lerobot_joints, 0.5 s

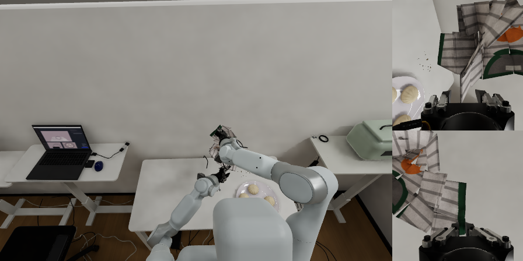R joints 92 85 -123 100 27 -27 -14, 690 -62 576, 93 4 -36, 18 81 55, 12. L joints 29 -80 8 -106 -125 -19 -60, 566 -130 324, 63 -62 -47, 50 -13 85, 47. Camera -82 76 1356, 70 0 -72, -2 -100 -2
{"right_j1.pos": 91.8, "right_j2.pos": 84.8, "right_j3.pos": -123.2, "right_j4.pos": 100.1, "right_j5.pos": 27.0, "right_j6.pos": -27.1, "right_j7.pos": -14.4, "right_grip.pos": 13, "left_j1.pos": 28.5, "left_j2.pos": -80.4, "left_j3.pos": 8.4, "left_j4.pos": -105.8, "left_j5.pos": -125.5, "left_j6.pos": -18.9, "left_j7.pos": -60.2, "left_grip.pos": 52}

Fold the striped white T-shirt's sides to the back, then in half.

{"right_j1.pos": 91.8, "right_j2.pos": 84.8, "right_j3.pos": -123.2, "right_j4.pos": 100.1, "right_j5.pos": 27.0, "right_j6.pos": -27.1, "right_j7.pos": -14.4, "right_grip.pos": 0, "left_j1.pos": 26.8, "left_j2.pos": -78.4, "left_j3.pos": 11.8, "left_j4.pos": -104.0, "left_j5.pos": -129.4, "left_j6.pos": -21.7, "left_j7.pos": -55.0, "left_grip.pos": 0}
